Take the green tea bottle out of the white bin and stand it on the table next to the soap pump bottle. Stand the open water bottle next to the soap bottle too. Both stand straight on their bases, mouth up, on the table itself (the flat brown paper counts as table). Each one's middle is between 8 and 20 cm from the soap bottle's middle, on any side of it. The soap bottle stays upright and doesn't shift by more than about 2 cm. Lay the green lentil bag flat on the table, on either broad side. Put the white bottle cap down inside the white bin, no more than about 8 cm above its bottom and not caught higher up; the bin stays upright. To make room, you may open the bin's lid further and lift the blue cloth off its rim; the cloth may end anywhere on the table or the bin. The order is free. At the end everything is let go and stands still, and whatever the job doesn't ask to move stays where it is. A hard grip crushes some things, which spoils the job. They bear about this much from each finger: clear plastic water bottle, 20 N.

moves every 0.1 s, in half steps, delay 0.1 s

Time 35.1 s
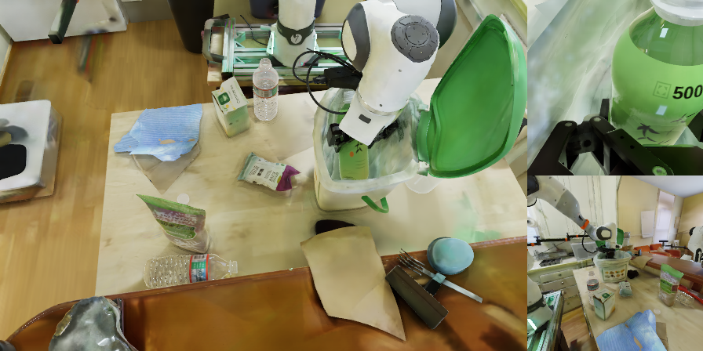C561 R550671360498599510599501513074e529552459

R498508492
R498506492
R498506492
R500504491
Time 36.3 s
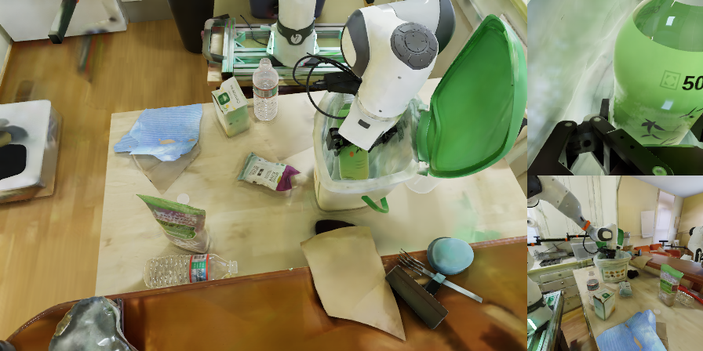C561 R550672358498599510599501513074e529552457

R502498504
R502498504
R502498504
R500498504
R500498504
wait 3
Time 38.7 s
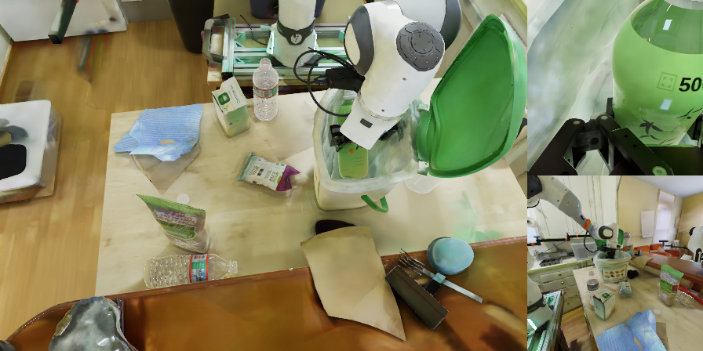C561 R549668360496598517599502513064e529553456

R504464485521498502490
R506436480515498500490
R508408474511498499490
R509378472506500499490
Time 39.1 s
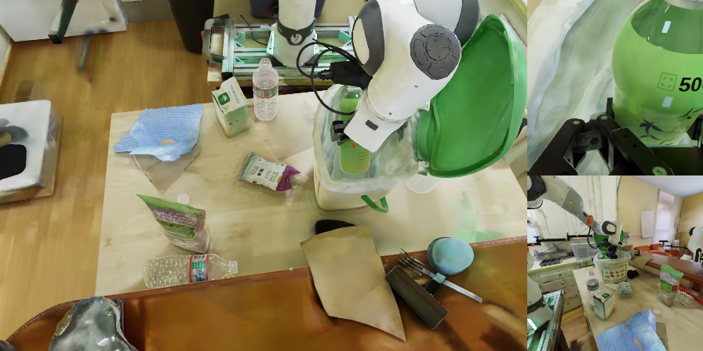C561 R549659360494596526599502513064e529554454

R510358473
R511346475
R511342477
R511342477
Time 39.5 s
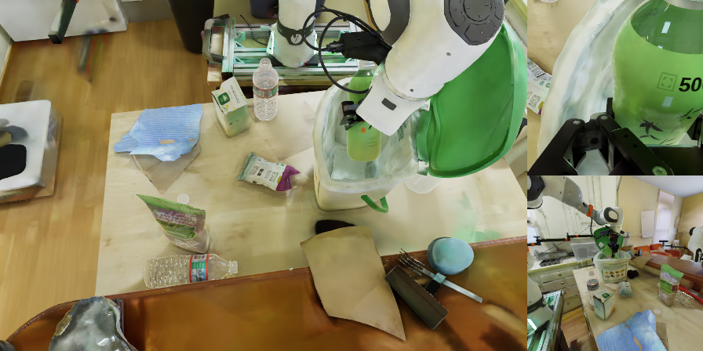C561 R549637357494596527599503513064e529554454

R511344475
R512394479
R510444480
R511488482
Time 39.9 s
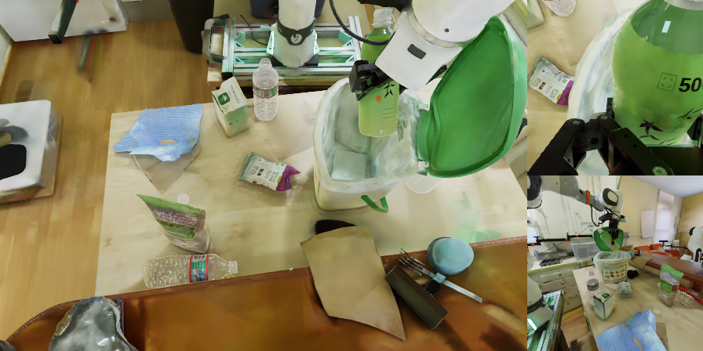C561 R549616356494596526599503512064e529554454

R511512482
R512516483
R510512484
R510506489
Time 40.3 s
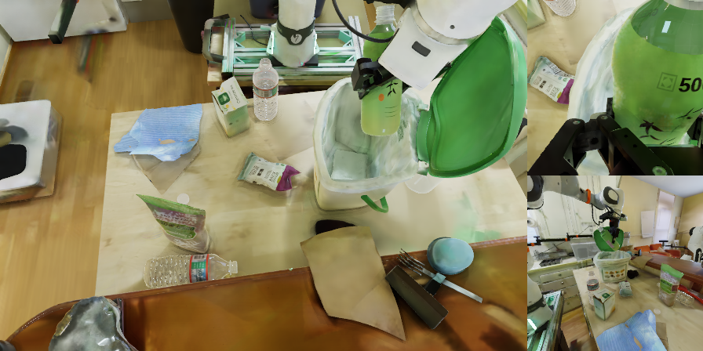C561 R549618355494596527599502513064e530554452

R506500493
R504496498
R503496501
R502496504
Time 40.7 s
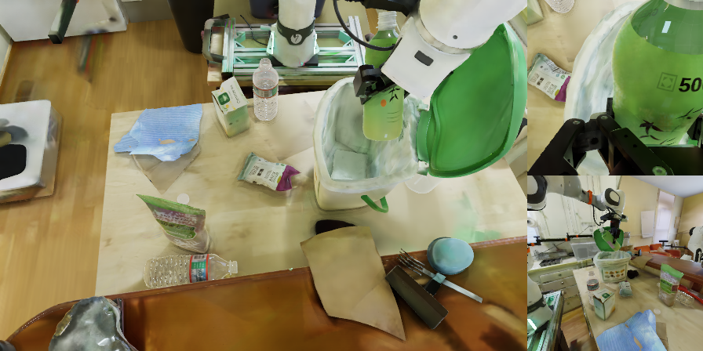C561 R550618353494596527599502513064e530555450

R502498504
R502500504
R502500504
R502500504
R502500504
R502500504
R502500504
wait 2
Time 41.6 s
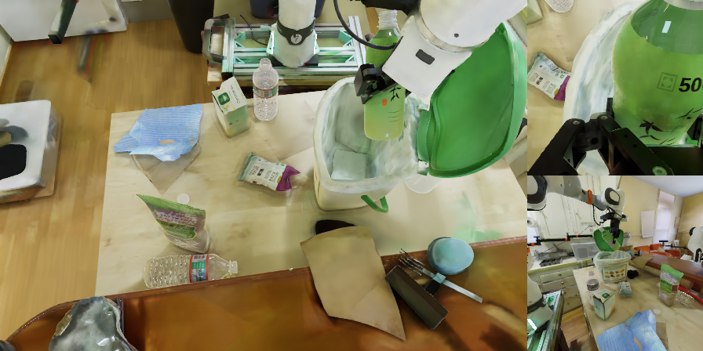C561 R550617354495596527599501513064e530555451

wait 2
R496466511502484499490
R498432519504466500490
R497410532505454502490
R496402539506448504490
R493414552506446508490
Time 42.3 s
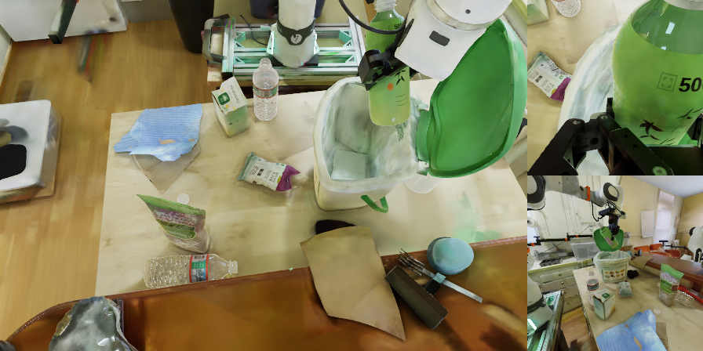C561 R551608359492595530595498531064e530554452

R490428560507444510490
R488446569506444513490
R486456575506444513490
R486476555503460512490
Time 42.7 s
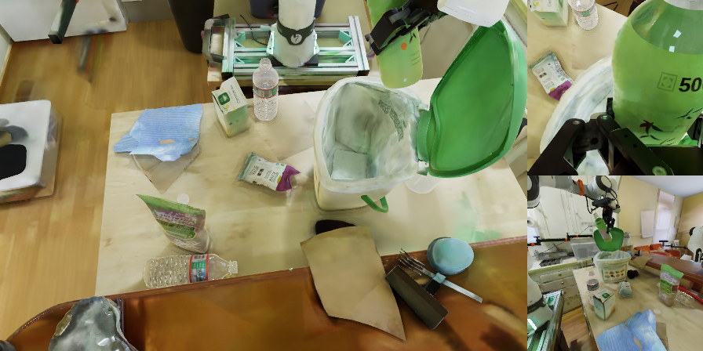C561 R551597369483594530583497556064e531552458

R483486563502460514490
R480492571502456514490
R479500556502466514490
R478504567502462514490
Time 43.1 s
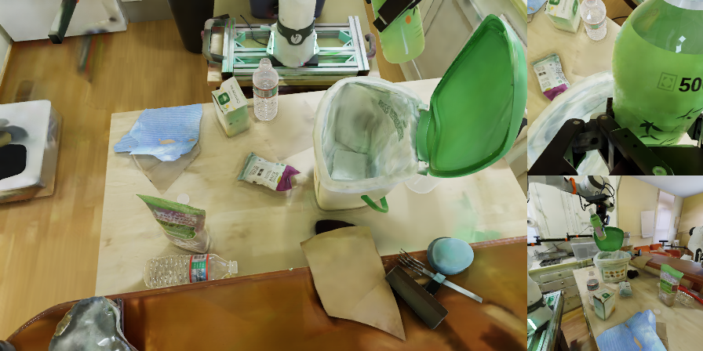C561 R551594379475592529571497571064e532550467

R475508575500456515490
R476510557500464513490
R475520560498460514490
R474528563496456515490
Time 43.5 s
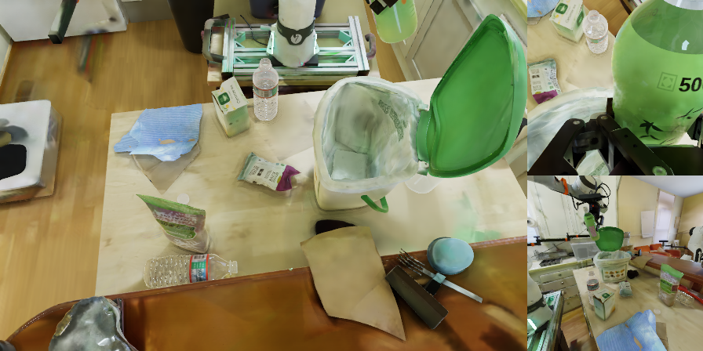C561 R550594390467590528557496582064e531548478

R475528542495464513490
R473538548493460514490
R469544552491454515490
R473538537491462513490
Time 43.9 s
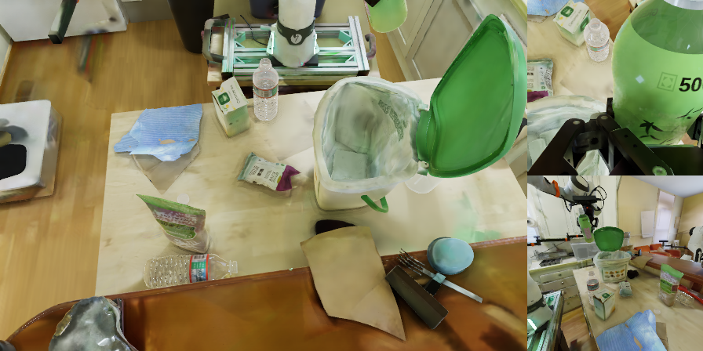C561 R548598399460589523541496591064e529548489

R471544542491458515490
R468552546491452515490
R472542530491462513490
R471550533491458513490
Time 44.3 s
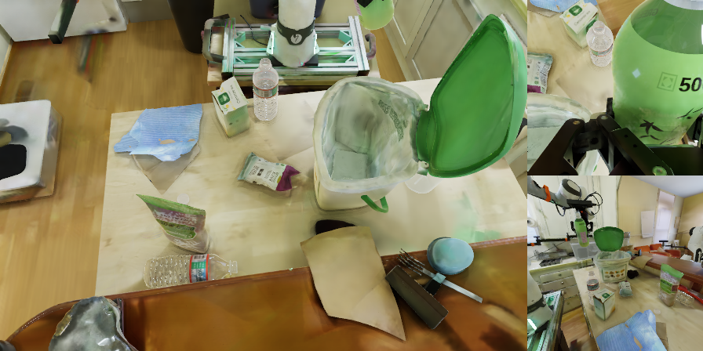C561 R545605407453587515524496597064e526549501

R468556535489452514490
R472544522491462513490
R472552526489458514490
R472558526489452514490
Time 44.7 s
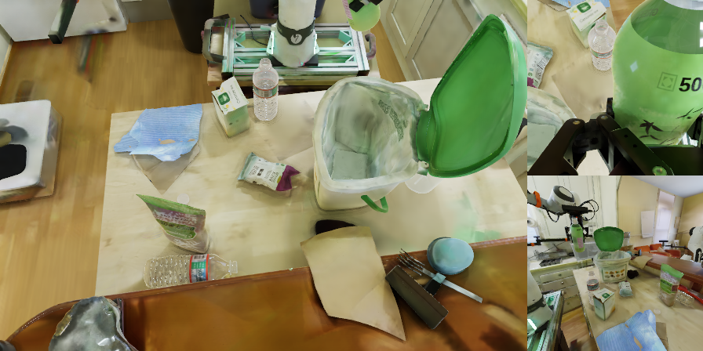C561 R542612413448585507507496600064e521552512

R478546515488460512490
R482554517486456513490
R483562516486452513490
R497574512485444516490
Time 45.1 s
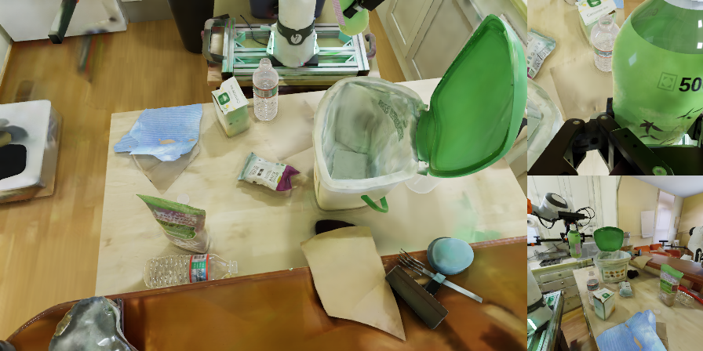C561 R541621418445583496488496599064e515556521

R507582510485440516490
R523580498483438516490
R538574487483438515490
R553564471483438515490
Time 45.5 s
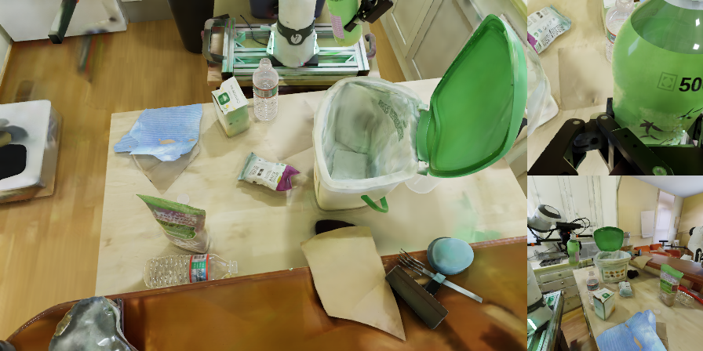C561 R544635421444580479462498592064e508561527

R566554461482438513490
R575546452484438512490
R581540447484438512490
R561524456487454510490
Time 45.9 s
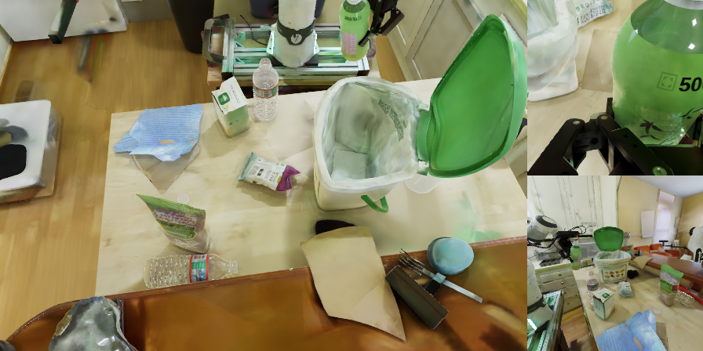C561 R553643417450576459438501578064e505561527

R568522456487456510490
R578520449487452510490
R566514456488460508490
R572518456489458510490
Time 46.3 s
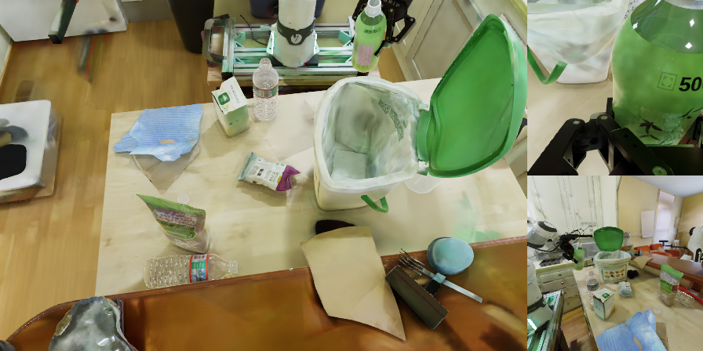C561 R561647412456572447424501565064e506559524

R582518453489452510490e528472461
R570514461490460507490e523476465
R577518458490458507490
R585518454489454505490
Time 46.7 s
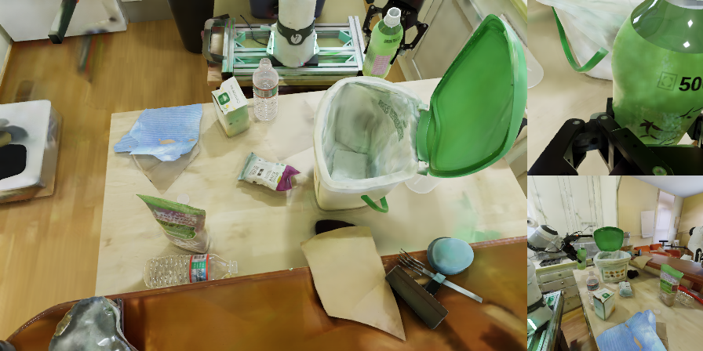C561 R569649407464569437413501550064e509557520

R572514460490462502490
R575518457490460502490
R581520451487456501490
R569516459489464501490
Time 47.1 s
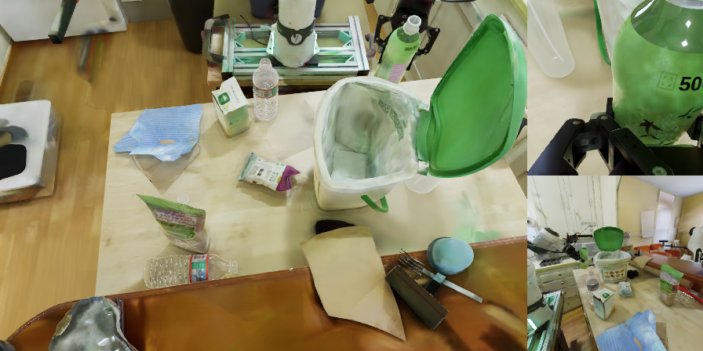C561 R579651401477565427405500531064e513554516

R574522459491462500490
R584522459491458500490
R598522450488450499490
R605524447488448499490
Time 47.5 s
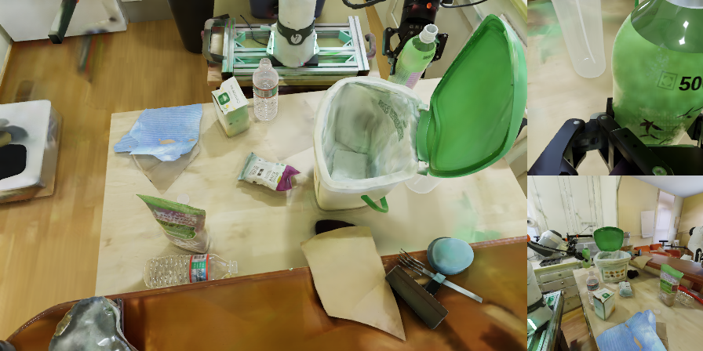C561 R587653396491560421401500512064e519552512

R608530448493448499490e570472399
R609532450495450498490e564474382
R611536453498450496490
R608538452500452496490
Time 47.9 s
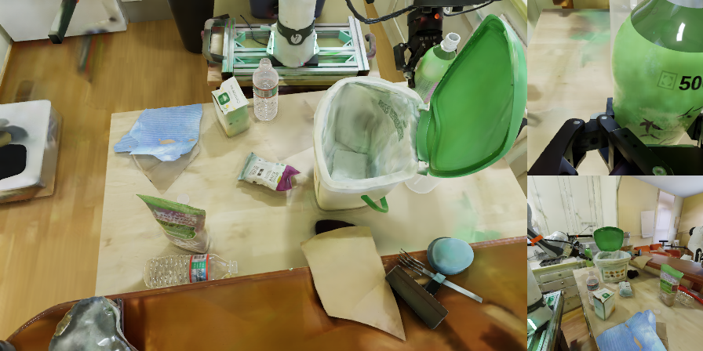C561 R598655389510554416401498487064e526549502

R607542450504456494490
R609544450506458495490
R601544456507464497490
R599552457509474496490
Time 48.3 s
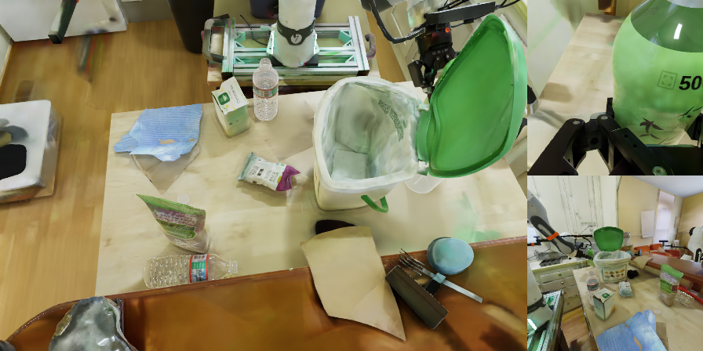C561 R610658381526551418405498469064e532548487

R594558461510482498490
R590560465509486496490
R579552470505490497490
R562554482505492497490
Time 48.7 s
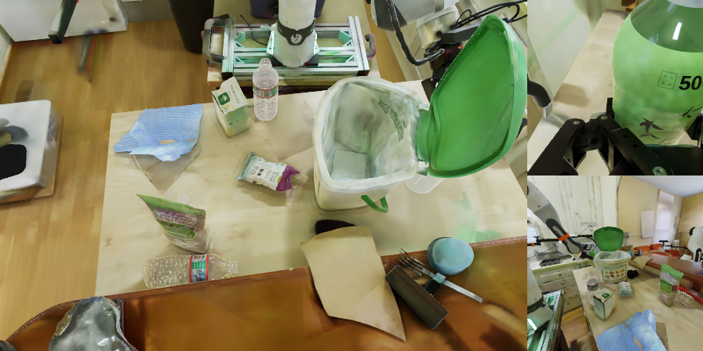C561 R618664376530553421407499464064e537549475

R549552493503492497490
R538546500503492497490
R533536505503492497490
R531530505502494495490
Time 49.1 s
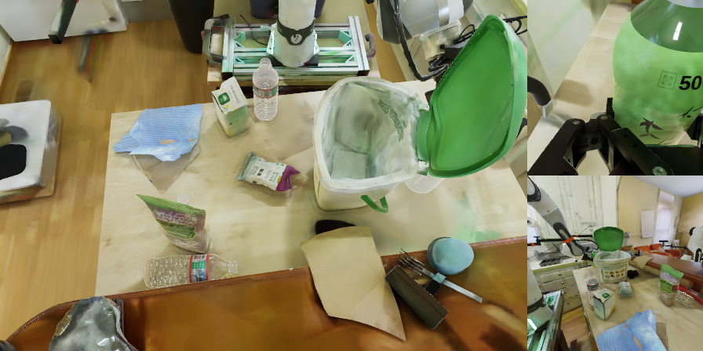C561 R620671374530554422407498463064e540551467

R531526505502494495490
R530524508502494495490
R530526508502494495490
R530526508502494495490
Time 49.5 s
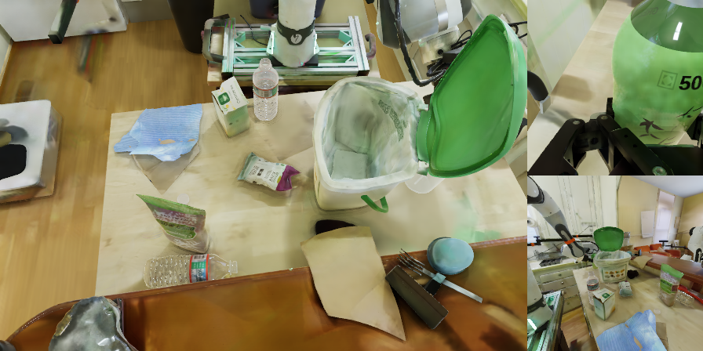C561 R621673374530554422407498463064e542552465

R530524508502492495490
R530518508502492495490
R530512508502494495490
R529508506500494496490
